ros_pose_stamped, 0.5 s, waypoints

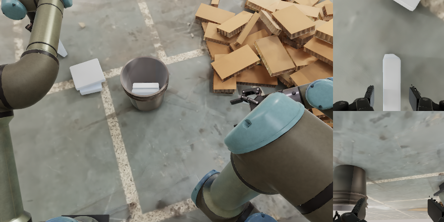R 380 -247 202, 0 84 -54, -100 0 0, 87. L 830 496 115, 0 0 -100, -79 61 0, 52. Camera -4 -18 1017, 44 0 -90, -1 -100 0
right_pose: {position: {x: 0.3800, y: -0.2467, z: 0.2025}, orientation: {x: -0.619, y: 0.620, z: 0.340, w: 0.341}}
right_gripper: {position: 0.0873}
left_pose: {position: {x: 0.8296, y: 0.4965, z: 0.1155}, orientation: {x: 0.440, y: -0.898, z: 0.000, w: 0.002}}
left_gripper: {position: 0.0525}

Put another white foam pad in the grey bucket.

left_pose: {position: {x: 0.8292, y: 0.4954, z: 0.1115}, orientation: {x: 0.442, y: -0.897, z: 0.000, w: 0.001}}
left_gripper: {position: 0.0000}
